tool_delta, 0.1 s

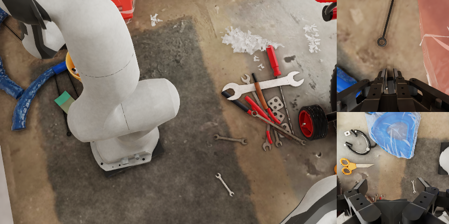R 367 751 -64, -1 100 -2, -92 -1 -40, 85. L -361 1048 523, -1 100 0, 32 1 95, 12. Camera 1072, 0 97 25, 100 0 0

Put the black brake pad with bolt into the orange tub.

L500500451500500500488
